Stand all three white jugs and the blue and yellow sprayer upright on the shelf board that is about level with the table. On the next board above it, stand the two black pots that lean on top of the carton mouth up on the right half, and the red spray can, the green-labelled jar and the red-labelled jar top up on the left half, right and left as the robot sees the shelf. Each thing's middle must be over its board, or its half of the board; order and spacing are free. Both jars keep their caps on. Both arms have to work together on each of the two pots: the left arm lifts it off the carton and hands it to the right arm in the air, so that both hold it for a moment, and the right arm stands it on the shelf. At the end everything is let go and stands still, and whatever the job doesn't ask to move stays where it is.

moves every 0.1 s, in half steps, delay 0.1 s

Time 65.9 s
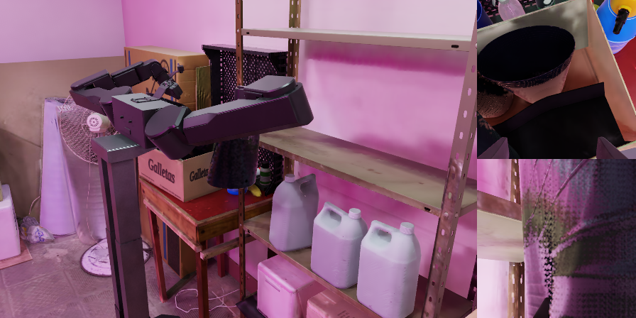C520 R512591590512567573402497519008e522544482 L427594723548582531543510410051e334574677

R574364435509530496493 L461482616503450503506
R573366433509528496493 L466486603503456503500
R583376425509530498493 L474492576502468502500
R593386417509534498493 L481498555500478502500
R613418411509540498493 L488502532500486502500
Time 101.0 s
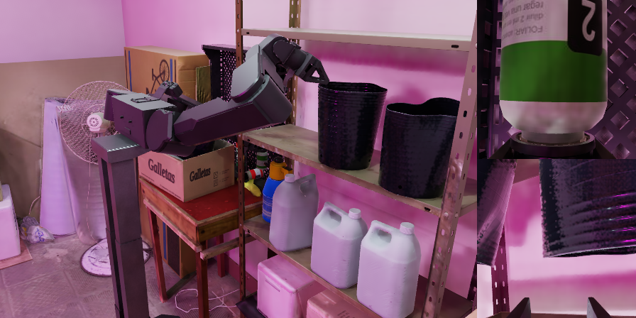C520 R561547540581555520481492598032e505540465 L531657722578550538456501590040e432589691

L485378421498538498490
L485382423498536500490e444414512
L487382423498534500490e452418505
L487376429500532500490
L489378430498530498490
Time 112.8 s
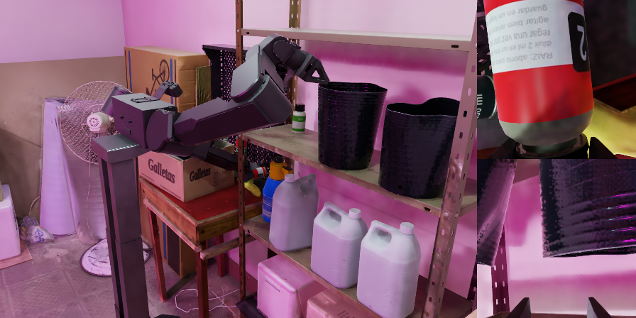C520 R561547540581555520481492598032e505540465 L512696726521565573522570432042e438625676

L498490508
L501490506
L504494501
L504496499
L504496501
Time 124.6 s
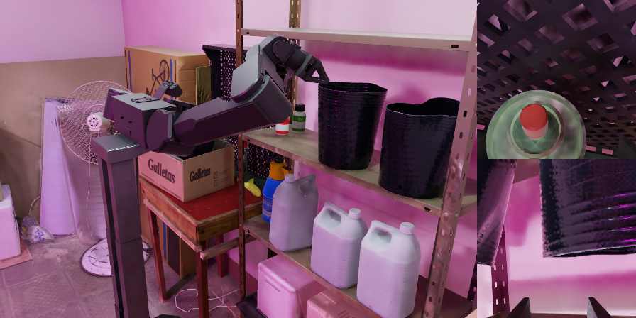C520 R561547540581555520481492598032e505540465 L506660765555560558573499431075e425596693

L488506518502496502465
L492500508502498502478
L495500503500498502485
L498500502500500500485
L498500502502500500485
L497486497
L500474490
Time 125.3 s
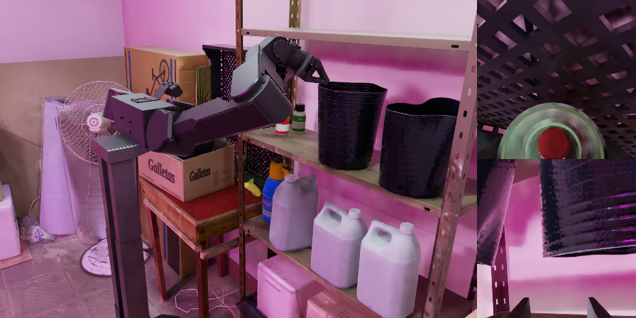C520 R561547540581555520481492598032e505540465 L505661768553560560575499434056e427597692

L509452478
L509434478
L517426481501506496490
L521426490504506493490
L516444500506504493490
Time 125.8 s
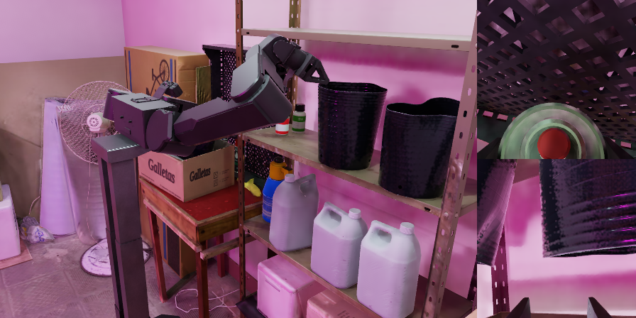C520 R561547540581555520481492598032e505540465 L504657762552563558575500433056e422594695

L509460504505502495490
L504464509
L504464511
L504464511
L504464511
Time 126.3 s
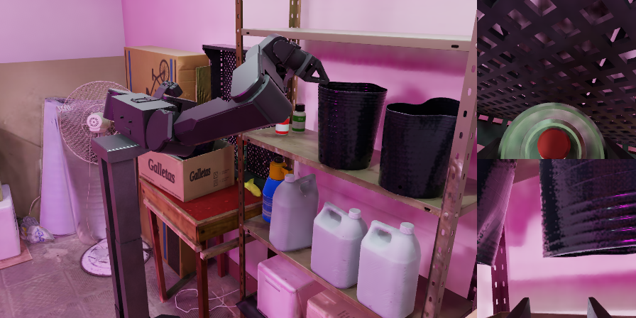C520 R561547540581555520481492598032e505540465 L505655761553563557574499433056e421593695

L502470509
L503482505
L502494500
hold
hold
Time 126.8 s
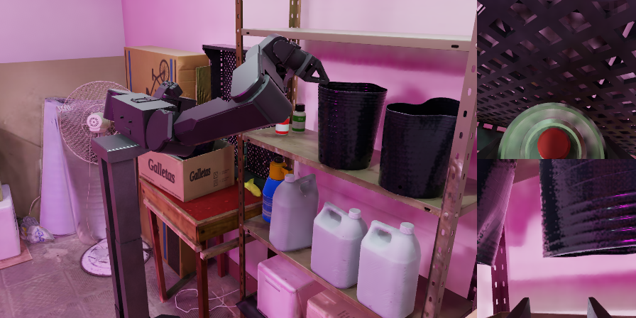C520 R561547540581555520481492598032e505540465 L505651763554561558574499433056e420591696

L504492491500502500490
L506486483500506500490
L512462456498514500490
L517444436498520500490
L527424408500530498490
L534416389500536498490
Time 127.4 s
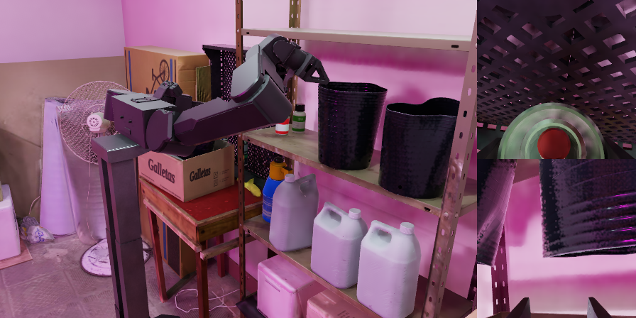C520 R561547540581555520481492598032e505540465 L507643755559561553568499426056e414587698

L536416377498538500490
L534416380498536500490
L530414388500536500490
L525412393500536500490
L523406399500534500490
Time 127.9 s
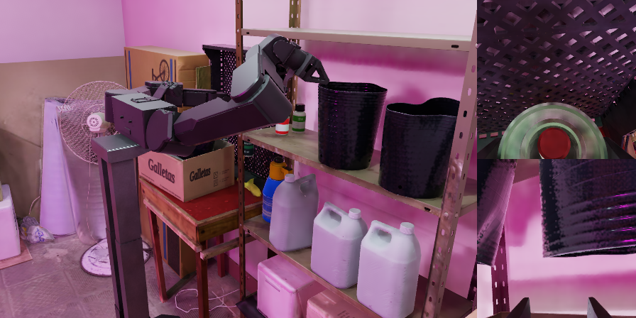C520 R561547540581555520481492598033e505540465 L514622728571562533543499410056e405577699

L525402401500532498490
L526394403498532498490
L524394405498534498490
L526394405498534498490
L526394405498532498490
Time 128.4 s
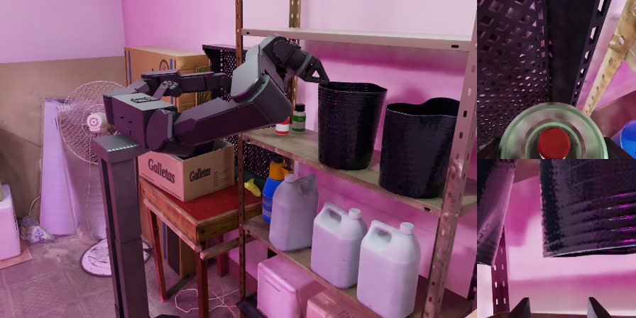C520 R561547540581555520481492598033e505540465 L517598707577562513517499401056e403567698

L533394399500534498490
L534392395498536498490
L545406404498534498490
L554418418498530498490
L578450430496528501490
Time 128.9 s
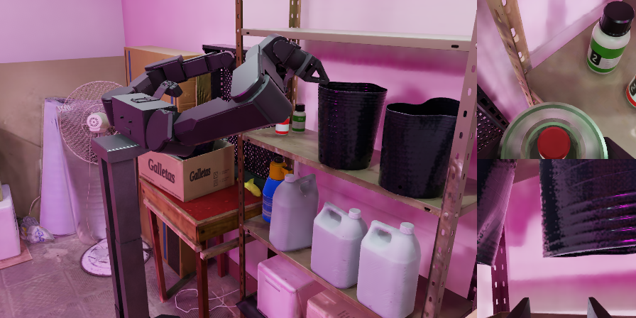C520 R561547540581555520481492598033e505540465 L524573682578562489486499401056e411558695

L597468436496528501490
L601490451496522501490
L592502464496518501490
L560522489493508503490
L537540507493500503490
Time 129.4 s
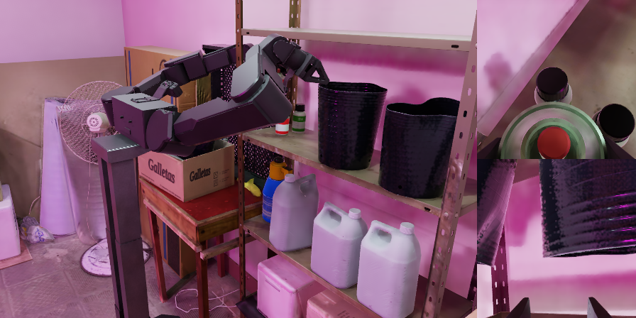C520 R561547540581555520481492598033e505540465 L543566666573561470462501408056e431554687

L517546506495498503490
L510544510495496505490
L505530505495498505523
L505526503497500505523
L505526503497500503519
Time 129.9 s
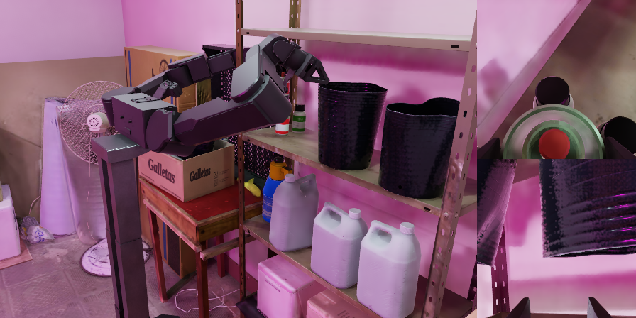C520 R561547540581555520481492598033e505540465 L546569666573560469461500408067e435555686

L505524505
L505526505497498505500
L503526503497498505500
L503526505
L501520504
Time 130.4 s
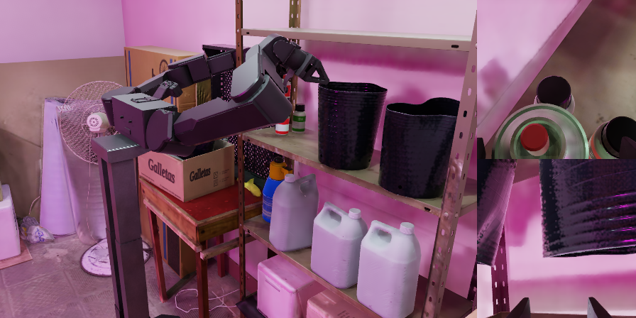C520 R561547540581555520481492598033e505540465 L546570666573561469461499408077e435555686

L502510502
hold
hold
hold
L482492508
L463484516
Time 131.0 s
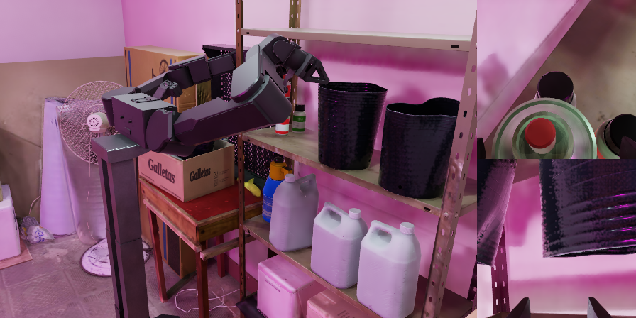C520 R561547540581555520481492598033e505540465 L546572667573561469462498408077e434557687

L423474534
L393462547
L391460545
L406460534503502495500
L437466508503506495500
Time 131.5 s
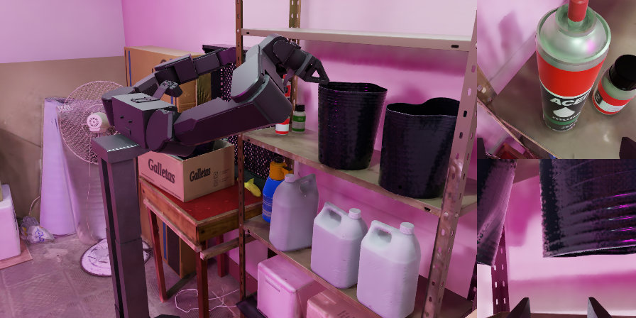C520 R561547540581555520481492598033e505540465 L527570679572562470465495406077e419558693

L459472499503506497500
L479476491503504497500
L491476488503504495500
L492476490503504495500
L493476494
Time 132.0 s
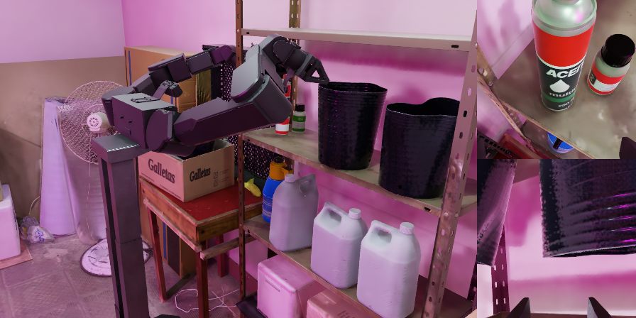C520 R561547540581555520481492598033e505540465 L521569680571563469463496407077e412558695

L493478494
L493478494
L495482495
L497490495
hold
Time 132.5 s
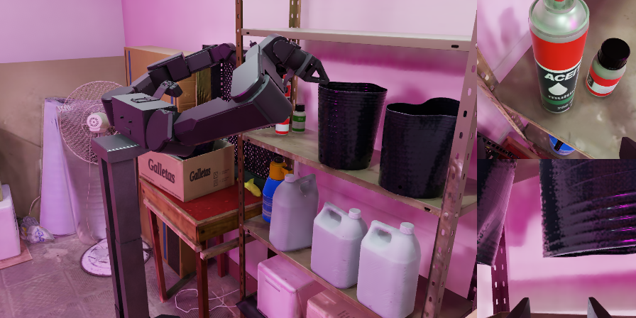C520 R561547540581555520481492598033e505540465 L520567680572562469462498407077e411557695

hold
hold
hold
hold
hold
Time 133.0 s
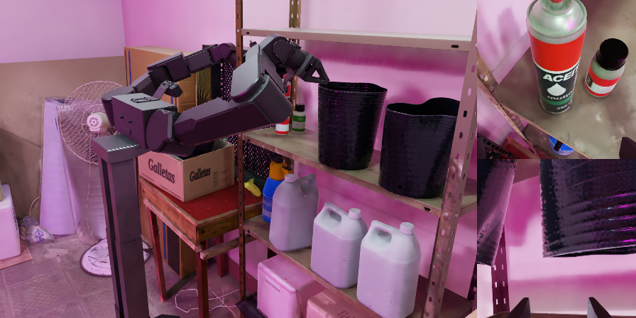C520 R561547540581555520481492598033e505540465 L520567679572562469462498408077e411557695

hold
hold
hold
hold
hold
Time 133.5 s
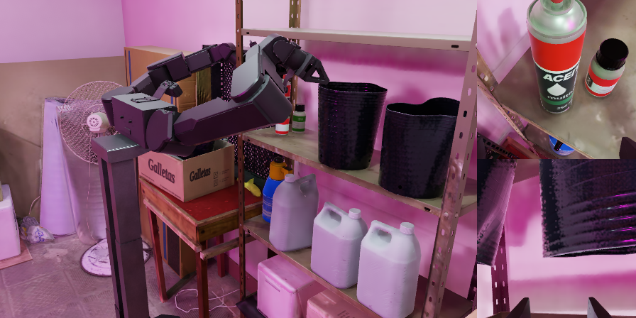C520 R561547540581555520481492598033e505540465 L520566679572562469462498408077e411557695

hold
hold
hold
hold
hold
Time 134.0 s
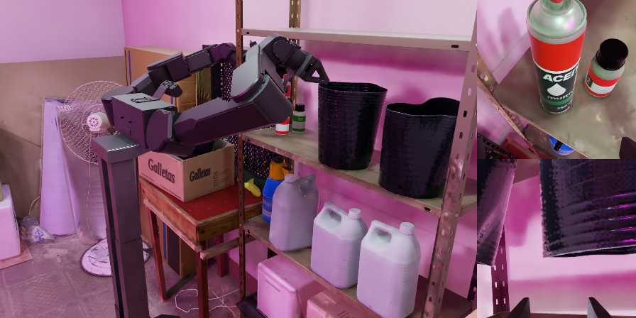C520 R561547540581555520481492598033e505540465 L520566679572562469462498408077e411557695

done
